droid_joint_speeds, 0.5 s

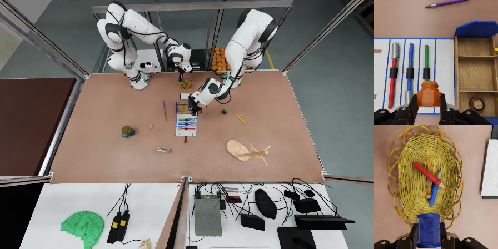R joints 40 16 48 -129 -16 126 11, 19 -53 106, 0 -21 -98, 100 -4 1, 32. L joints -40 15 -4 -122 -25 148 68, 432 68 158, -2 -34 -94, -100 3 1, 32. Camera 859 38 1039, -33 -2 -94, 0 100 -2

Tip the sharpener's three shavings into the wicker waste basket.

[0.37, 0.51, -0.22, 0.74, -0.04, -0.83, 0.03, 1.00, 0.00, 0.00, 0.00, 0.00, 0.00, 0.00, 0.00, 1.00]
